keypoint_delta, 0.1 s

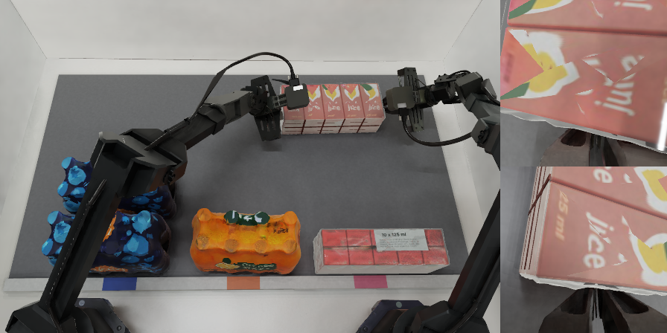R 341 810 542, -56 78 28, -15 -43 89, 0. L 83 824 529, 43 81 39, 17 35 -92, 0. Camera 852, 1 91 42, 100 -1 0

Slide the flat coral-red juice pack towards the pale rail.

R462496491493501461487504461 L540477438510504462510511463
